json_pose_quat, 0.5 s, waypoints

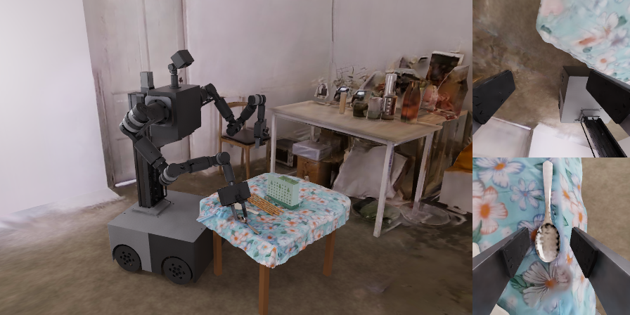R 486 -274 43, 38 -26 -89, -56 -83 0, 48. L 369 413 192, -4 -2 -100, 5 -100 2, 86. Camera 1000 -1736 916, -32 88 -34, 94 35 0
{"right": {"position": [0.486, -0.274, 0.043], "rotation": [0.069, 0.929, -0.284, 0.227], "gripper": 0.048}, "left": {"position": [0.369, 0.413, 0.192], "rotation": [0.009, 0.999, 0.023, -0.021], "gripper": 0.086}}

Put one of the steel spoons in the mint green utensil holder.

{"right": {"position": [0.487, -0.274, 0.033], "rotation": [0.069, 0.929, -0.283, 0.228], "gripper": 0.025}}
